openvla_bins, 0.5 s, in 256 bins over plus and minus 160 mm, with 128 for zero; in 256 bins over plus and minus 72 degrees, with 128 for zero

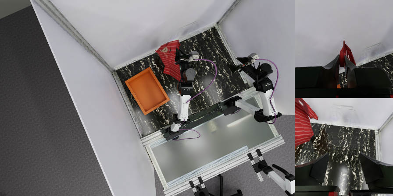R 631 -265 1008, -56 -75 36, 81 -58 7, 84. L 197 -301 867, -15 -99 -3, 94 -15 29, 12. Camera 1354, -1 -7 -100

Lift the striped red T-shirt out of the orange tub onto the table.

128 128 128 128 128 128 255 128 128 128 128 128 128 0
